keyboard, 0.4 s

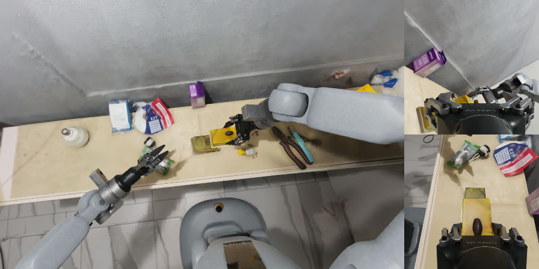R 65 790 203, -49 87 -7, -14 0 99, 59. L -141 717 145, 76 -3 65, 29 -88 -38, 101. Camera 906, -3 97 26, 100 3 0

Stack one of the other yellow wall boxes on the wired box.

R> a15 f1 s2 x40
